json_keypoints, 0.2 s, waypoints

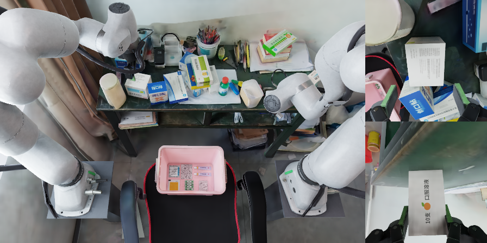R 391 -519 66, 52 -64 -57, 78 63 0, 56. L 441 236 156, -1 1 -100, 97 -24 -1, 90. Camera -264 27 1083, 44 0 -90, 0 -100 -1
{"right": {"points": [328.7, -442.8, 133.7, 361.4, -543.5, 65.5, 420.7, -495.2, 65.5]}, "left": {"points": [442.0, 235.7, 275.9, 494.5, 223.1, 155.5, 388.0, 249.5, 156.3]}}

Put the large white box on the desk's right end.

{"right": {"points": [326.0, -440.3, 136.7, 351.4, -547.0, 68.4, 425.5, -486.7, 68.6]}, "left": {"points": [441.7, 236.0, 275.8, 494.4, 222.7, 155.3, 387.2, 250.5, 156.2]}}
